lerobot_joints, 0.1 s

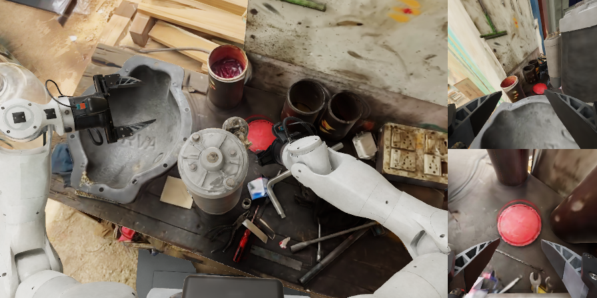R joints -32 -38 7 -106 93 40 -34, 449 -105 42, 43 26 -86, 51 -86 -1, 80. L joints 73 -42 -97 -97 -21 13 -79, 446 216 300, 37 -86 -35, -91 -26 -32, 80. Camera 94 14 1060, 32 2 -95, 6 -100 0
{"right_j1.pos": -31.5, "right_j2.pos": -38.3, "right_j3.pos": 6.6, "right_j4.pos": -105.7, "right_j5.pos": 93.3, "right_j6.pos": 40.4, "right_j7.pos": -33.5, "right_grip.pos": 100, "left_j1.pos": 72.7, "left_j2.pos": -41.5, "left_j3.pos": -97.0, "left_j4.pos": -97.4, "left_j5.pos": -21.4, "left_j6.pos": 13.3, "left_j7.pos": -79.0, "left_grip.pos": 100}

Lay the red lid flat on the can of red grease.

{"right_j1.pos": -31.5, "right_j2.pos": -38.3, "right_j3.pos": 6.6, "right_j4.pos": -105.7, "right_j5.pos": 93.3, "right_j6.pos": 40.4, "right_j7.pos": -33.5, "right_grip.pos": 100, "left_j1.pos": 59.1, "left_j2.pos": -41.7, "left_j3.pos": -84.3, "left_j4.pos": -96.8, "left_j5.pos": -18.9, "left_j6.pos": 10.6, "left_j7.pos": -79.7, "left_grip.pos": 100}
